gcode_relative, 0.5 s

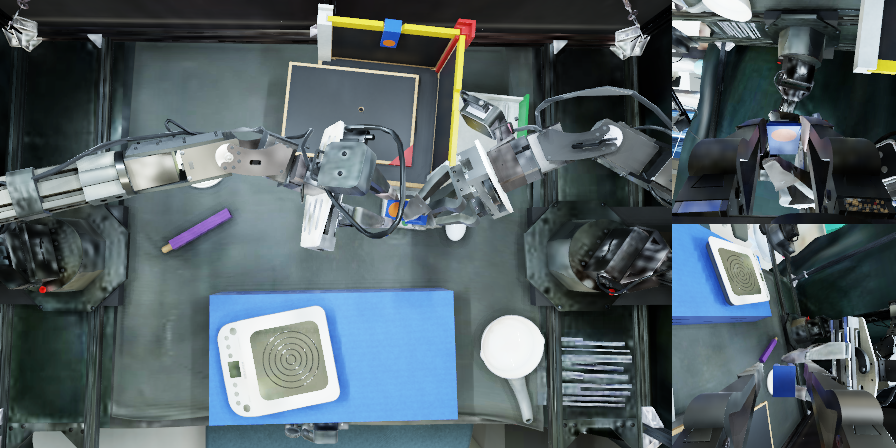R 46 -108 300, -33 84 -44, 21 52 83, 38. L 57 -78 286, -24 -87 -44, 97 -20 -13, 25. Camera -4 5 848, 8 -2 -100, 0 -100 2

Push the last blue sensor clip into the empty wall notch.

T1 G91 G1 X4.3 Y-4.4 Z-0.5 A-0.3 B-0.5 C-1.1 S37.9
T2 G91 G1 X3.2 Y-4.1 Z-1.2 A0.3 B1.4 C2.3 S0.0
